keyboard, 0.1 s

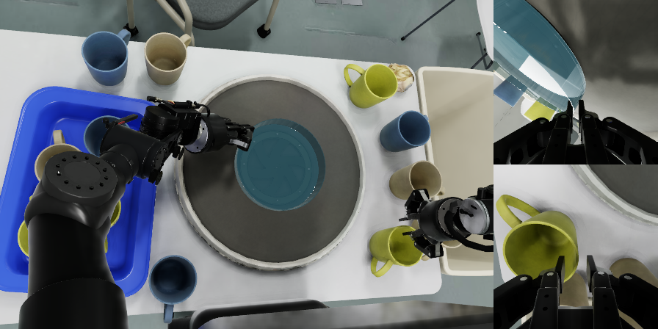R 545 755 55, 14 99 -2, -15 4 99, 27. L 202 808 260, 75 60 28, -63 53 57, 9. Camera 874, 24 95 22, 97 -24 0

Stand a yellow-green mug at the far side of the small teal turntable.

R> f9 s2 x1 L> x6
